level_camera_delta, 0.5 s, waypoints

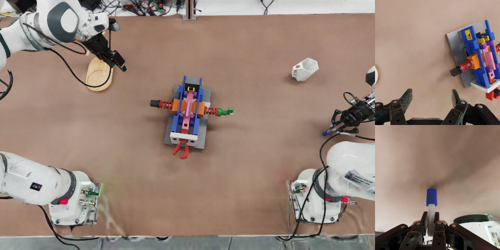R 655 974 322, -58 70 -40, 57 1 -82, 13. L -282 765 524, 33 94 -12, 80 -34 -49, 70. Camera 1039, 0 94 34, 100 0 0

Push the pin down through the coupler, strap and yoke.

R440377471514473523487 L583458465541553493488
